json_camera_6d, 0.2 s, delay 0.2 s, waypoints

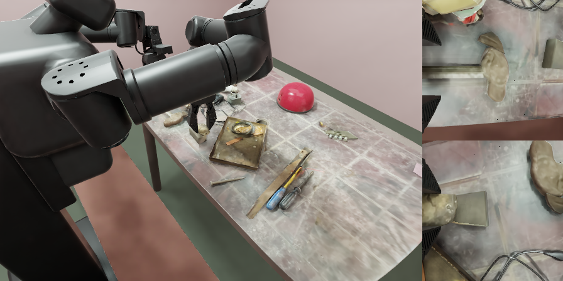R -31 -48 970, 1 73 69, 92 -27 28, 41. L -202 -184 1128, 15 90 41, -81 35 -48, 61. Camera 707, 0 -73 -68
{"right": {"position": [-0.031, -0.048, 0.970], "rotation": [-0.391, -0.630, 0.671, 0.920, -0.273, 0.281], "gripper": 0.041}, "left": {"position": [-0.202, -0.184, 1.128], "rotation": [0.571, 0.260, -0.779, -0.808, 0.347, -0.477], "gripper": 0.061}}

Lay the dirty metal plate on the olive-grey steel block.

{"right": {"position": [-0.045, -0.046, 1.012], "rotation": [-0.391, -0.632, 0.669, 0.920, -0.268, 0.284], "gripper": 0.028}, "left": {"position": [-0.202, -0.184, 1.128], "rotation": [0.569, 0.253, -0.783, -0.808, 0.350, -0.474], "gripper": 0.060}}
